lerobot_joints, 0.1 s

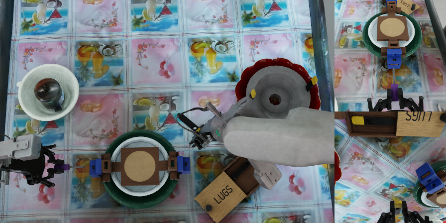R joints 102 38 -113 -111 -50 -44 34, 382 -60 131, 21 24 -95, -71 71 2, 13. L joints -101 82 128 -98 -46 -8 -61, 321 260 95, -1 -72 -70, -100 -1 2, 13. Camera 130 21 1089, 30 -1 -95, -3 -100 0
{"right_j1.pos": 102.5, "right_j2.pos": 37.9, "right_j3.pos": -113.2, "right_j4.pos": -111.1, "right_j5.pos": -50.4, "right_j6.pos": -44.1, "right_j7.pos": 33.9, "right_grip.pos": 19, "left_j1.pos": -100.8, "left_j2.pos": 81.5, "left_j3.pos": 127.9, "left_j4.pos": -97.7, "left_j5.pos": -45.7, "left_j6.pos": -7.5, "left_j7.pos": -60.5, "left_grip.pos": 18}

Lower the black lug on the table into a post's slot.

{"right_j1.pos": 109.7, "right_j2.pos": 27.7, "right_j3.pos": -112.0, "right_j4.pos": -107.1, "right_j5.pos": -24.9, "right_j6.pos": -41.3, "right_j7.pos": 50.0, "right_grip.pos": 0, "left_j1.pos": -101.8, "left_j2.pos": 82.3, "left_j3.pos": 127.4, "left_j4.pos": -100.4, "left_j5.pos": -45.6, "left_j6.pos": -6.3, "left_j7.pos": -59.7, "left_grip.pos": 0}
